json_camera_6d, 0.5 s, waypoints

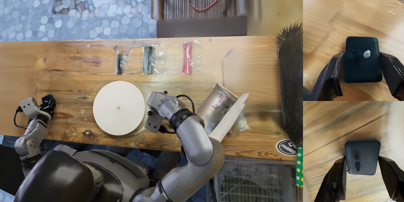R 52 28 696, 18 13 97, -87 -44 22, 45. L -435 8 797, -19 -60 78, 89 -43 -12, 47. Camera 708, -19 -13 -97
{"right": {"position": [0.052, 0.028, 0.696], "rotation": [-0.455, 0.890, -0.038, -0.872, -0.437, 0.220], "gripper": 0.045}, "left": {"position": [-0.435, 0.008, 0.797], "rotation": [-0.408, -0.673, -0.617, 0.893, -0.435, -0.117], "gripper": 0.047}}

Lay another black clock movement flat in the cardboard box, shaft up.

{"right": {"position": [0.048, 0.025, 0.672], "rotation": [-0.460, 0.887, -0.038, -0.870, -0.441, 0.221], "gripper": 0.030}, "left": {"position": [-0.437, 0.004, 0.779], "rotation": [-0.405, -0.675, -0.617, 0.895, -0.430, -0.117], "gripper": 0.030}}
